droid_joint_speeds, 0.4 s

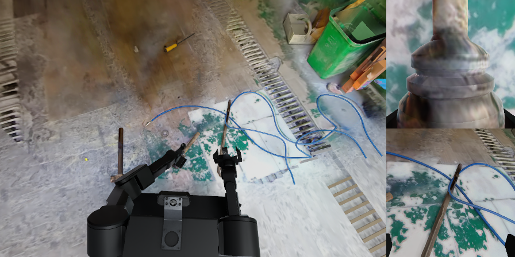R joints 5 11 4 -104 6 1 33, 438 -231 277, 92 -2 -40, 11 -95 28, 99. L joints 31 -8 -63 51 40 9 -51, 438 50 45, 19 -12 -97, -52 -86 1, 75. Camera 7 -47 1406, 44 1 -90, 5 -100 2

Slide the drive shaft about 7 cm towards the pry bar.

[0.00, 0.00, 0.00, 0.00, 0.00, 0.00, 0.00, 0.01, 0.00, 0.04, 0.00, -0.13, 0.00, -0.05, 0.08, 0.59]
